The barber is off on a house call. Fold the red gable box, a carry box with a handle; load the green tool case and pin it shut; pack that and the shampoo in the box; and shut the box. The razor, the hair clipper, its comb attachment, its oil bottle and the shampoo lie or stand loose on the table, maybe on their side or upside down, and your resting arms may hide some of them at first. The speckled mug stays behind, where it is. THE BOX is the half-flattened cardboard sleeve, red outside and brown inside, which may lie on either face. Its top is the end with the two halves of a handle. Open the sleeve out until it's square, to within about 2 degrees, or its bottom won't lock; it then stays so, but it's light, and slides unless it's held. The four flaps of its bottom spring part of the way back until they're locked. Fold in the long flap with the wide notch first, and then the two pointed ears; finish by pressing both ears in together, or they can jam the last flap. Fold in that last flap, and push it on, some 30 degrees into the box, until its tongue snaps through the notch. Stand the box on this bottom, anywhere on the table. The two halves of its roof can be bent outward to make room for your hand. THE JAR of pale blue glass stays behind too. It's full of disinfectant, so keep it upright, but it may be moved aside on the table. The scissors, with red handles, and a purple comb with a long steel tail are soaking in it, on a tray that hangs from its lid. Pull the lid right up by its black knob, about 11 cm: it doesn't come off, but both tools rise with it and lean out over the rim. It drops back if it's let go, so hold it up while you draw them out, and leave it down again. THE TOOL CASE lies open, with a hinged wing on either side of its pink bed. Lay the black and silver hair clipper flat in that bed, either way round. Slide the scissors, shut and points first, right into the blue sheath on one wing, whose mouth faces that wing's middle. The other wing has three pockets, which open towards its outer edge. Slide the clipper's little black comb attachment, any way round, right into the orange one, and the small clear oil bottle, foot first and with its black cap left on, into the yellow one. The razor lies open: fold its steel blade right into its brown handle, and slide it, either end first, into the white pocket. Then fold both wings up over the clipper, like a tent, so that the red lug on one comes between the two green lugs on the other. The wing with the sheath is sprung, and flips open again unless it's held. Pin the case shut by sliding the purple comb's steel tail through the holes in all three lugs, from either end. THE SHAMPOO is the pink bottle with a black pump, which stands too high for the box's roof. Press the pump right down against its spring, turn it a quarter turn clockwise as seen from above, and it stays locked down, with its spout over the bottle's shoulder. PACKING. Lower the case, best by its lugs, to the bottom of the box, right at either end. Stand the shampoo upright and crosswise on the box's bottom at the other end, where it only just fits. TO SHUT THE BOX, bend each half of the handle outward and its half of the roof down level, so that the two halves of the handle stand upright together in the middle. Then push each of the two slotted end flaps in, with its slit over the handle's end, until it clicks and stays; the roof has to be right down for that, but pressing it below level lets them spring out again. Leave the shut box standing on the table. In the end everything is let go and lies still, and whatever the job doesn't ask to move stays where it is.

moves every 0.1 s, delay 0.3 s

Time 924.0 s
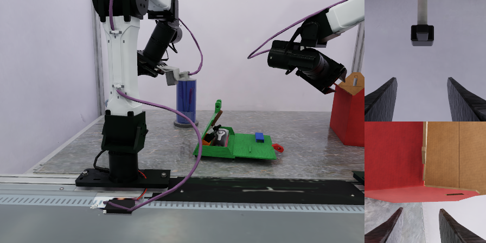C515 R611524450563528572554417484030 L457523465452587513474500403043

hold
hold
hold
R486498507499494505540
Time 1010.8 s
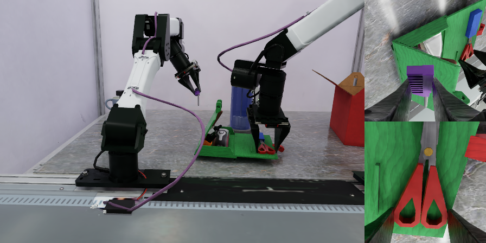C515 R554564423502596526600500492045 L514538489557581487579442482017

R497495521507500500490
R497495520507501500490
R497495519507501500490
R496494518507501500490
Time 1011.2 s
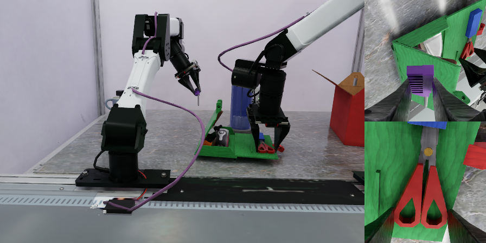C515 R555564424502596526600500492045 L514538489557581487579442482017

R495493517508501501490
R495492517508501501490
R495492517508501501490
R495492517508501501490
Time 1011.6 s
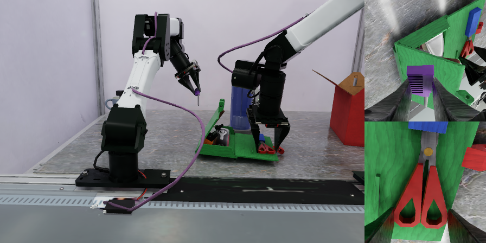C515 R555565425502597526600500493045 L514538489557581487579442482017

R496493514507501501490
R497496509505501501490
R497496505503500501490
R497496505503500501490
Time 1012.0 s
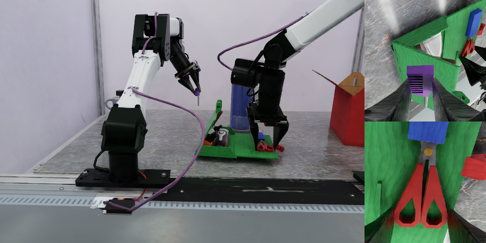C515 R555564427503596529600500492045 L514538489557581487579442482017

R497496505
R497497504
R498497502
R498498500
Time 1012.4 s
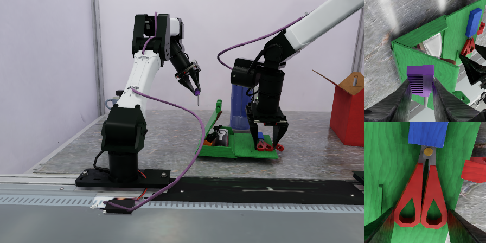C515 R555564429503595531600500492045 L514538489557581487579442482017

R498498499
R498498499
R498498499
R499498499
